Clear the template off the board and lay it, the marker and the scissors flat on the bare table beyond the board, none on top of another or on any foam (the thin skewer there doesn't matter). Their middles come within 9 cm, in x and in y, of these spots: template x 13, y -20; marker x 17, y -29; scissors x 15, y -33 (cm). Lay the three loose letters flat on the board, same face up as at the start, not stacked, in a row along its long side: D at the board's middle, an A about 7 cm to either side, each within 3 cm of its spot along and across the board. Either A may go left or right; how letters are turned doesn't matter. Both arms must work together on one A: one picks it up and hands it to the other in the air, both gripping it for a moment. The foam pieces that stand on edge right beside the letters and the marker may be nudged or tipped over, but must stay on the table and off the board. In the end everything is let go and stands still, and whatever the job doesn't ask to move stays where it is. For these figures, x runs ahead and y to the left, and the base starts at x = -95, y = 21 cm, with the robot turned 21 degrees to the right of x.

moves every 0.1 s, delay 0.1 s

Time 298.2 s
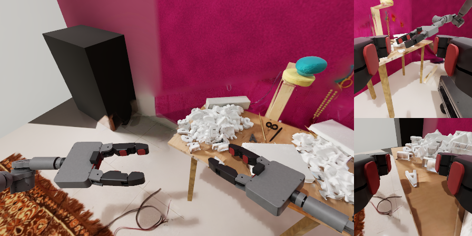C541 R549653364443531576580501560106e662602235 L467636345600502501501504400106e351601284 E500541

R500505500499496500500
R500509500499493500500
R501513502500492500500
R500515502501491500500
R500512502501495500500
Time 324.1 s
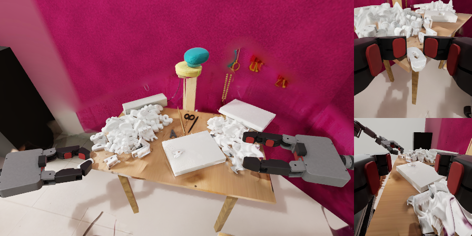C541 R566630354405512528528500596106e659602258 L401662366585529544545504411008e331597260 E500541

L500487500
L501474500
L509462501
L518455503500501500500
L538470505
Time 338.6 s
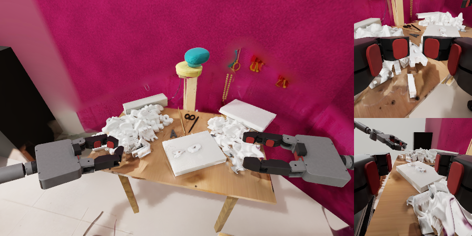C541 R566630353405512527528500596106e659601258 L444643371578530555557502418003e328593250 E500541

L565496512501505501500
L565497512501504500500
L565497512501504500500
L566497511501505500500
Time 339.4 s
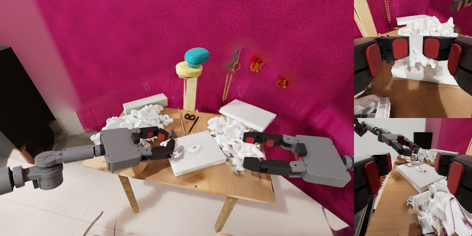C541 R566630353405512527528500596106e659601258 L498643380585529544545503411003e353600286 E500541

L567496510500505500500
L567496510500505500500
L567496510501505500500e561504522
L563500507501505499500
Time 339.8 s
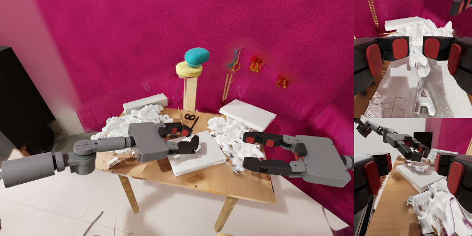C541 R566630353405512527528500596106e660601258 L528643386588529538539504408003e378601298 E500541

L558504506500504500500
L536515504
L517523501
L506522498
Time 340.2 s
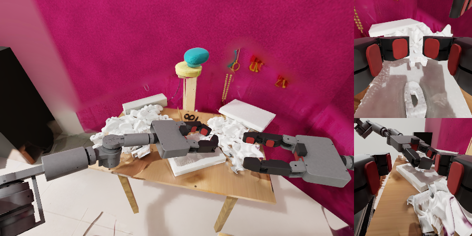C541 R567630353405512528528500596106e659601258 L541650388588530536536504407003e394604300 E500541

L502516499e514514489
L501507499e509509493
L502502498
hold
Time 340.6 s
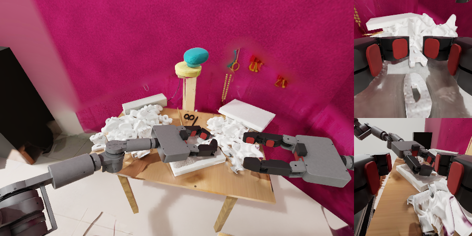C541 R566630353405512527528500596106e659601258 L541653388588530536537504407003e397607298 E500541

hold
L500477500500501500540
L500454500500501500540
L489459493501500500540
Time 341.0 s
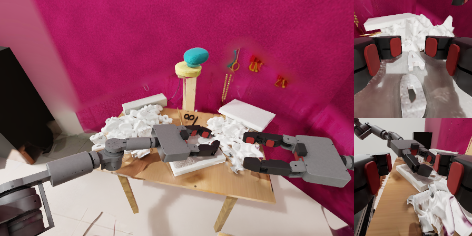C541 R566630353405512527528500596106e659601258 L542644387589530535536503407048e392605299 E500541

L477477487501500500540e462494499
L460490476500500500540e449500489
L449493468501500501526
L444494465500499501511
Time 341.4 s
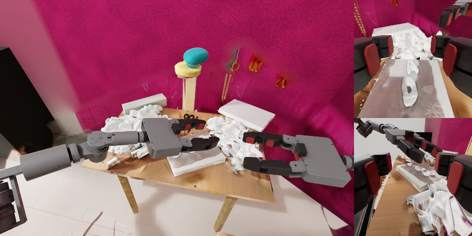C541 R566630353405512527528500596106e659601258 L527635378589529535535504407106e373600297 E500541

L444494464
L445493465e444497465
L446494466e450501459
L458498473
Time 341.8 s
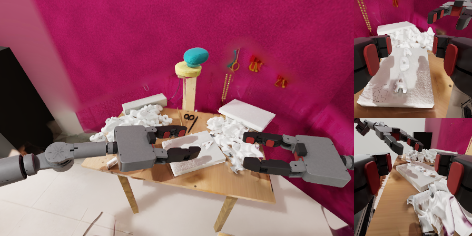C541 R566630353405512527528500596106e659601258 L505632363589529536536504407106e351597286 E500541

L470499480
L486500490
L496500497
hold
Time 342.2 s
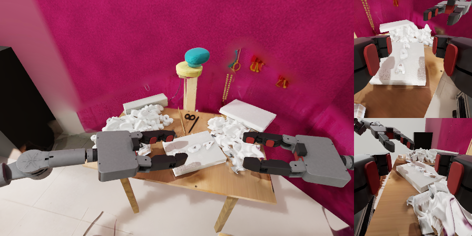C541 R566630353405512527528500596106e659601258 L498632358589529536536504407106e343597279 E500541

hold
hold
hold
hold
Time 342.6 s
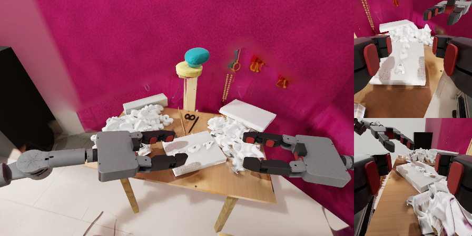C541 R566630353405512527528500596106e659601258 L498632357589529536536504407106e343597279 E500541

hold
hold
hold
hold
